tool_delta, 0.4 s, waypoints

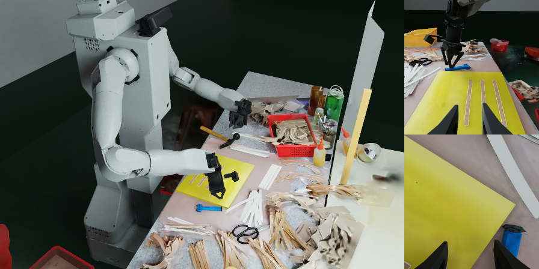R 80 1268 1370, 24 97 9, 8 7 -99, 42. L 157 1146 1752, -43 1 -90, -90 0 43, 22. Camera 1327, 0 56 83, 100 0 0

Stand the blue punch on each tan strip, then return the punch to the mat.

R474543491490489512501 L500500500500500500501
